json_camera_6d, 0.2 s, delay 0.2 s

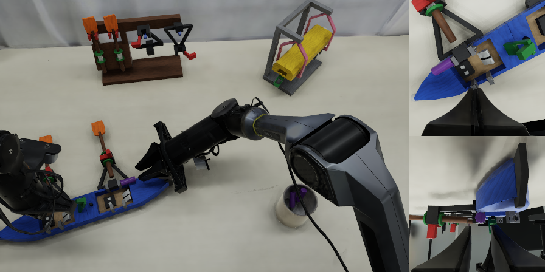R -128 76 713, -83 50 27, 33 81 -49, 20. L -307 142 626, -7 56 82, 97 23 -7, 0. Camera 713, 2 -52 -85
{"right": {"position": [-0.128, 0.076, 0.713], "rotation": [0.462, 0.314, 0.829, 0.325, 0.810, -0.488], "gripper": 0.020}, "left": {"position": [-0.307, 0.142, 0.626], "rotation": [0.227, -0.794, 0.564, 0.971, 0.228, -0.069], "gripper": 0.000}}

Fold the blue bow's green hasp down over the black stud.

{"right": {"position": [-0.129, 0.074, 0.712], "rotation": [0.461, 0.314, 0.830, 0.325, 0.810, -0.487], "gripper": 0.019}, "left": {"position": [-0.291, 0.126, 0.633], "rotation": [0.443, -0.733, 0.517, 0.889, 0.434, -0.146], "gripper": 0.000}}
